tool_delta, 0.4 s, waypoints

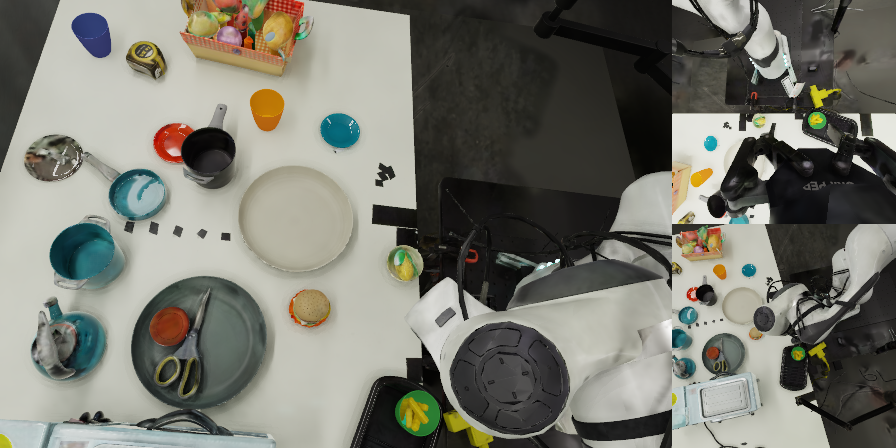R 282 600 68, 38 91 14, -2 16 -99, 87. Camera 963, 14 92 37, 99 -15 0

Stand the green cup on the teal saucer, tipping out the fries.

R418539620461537543500
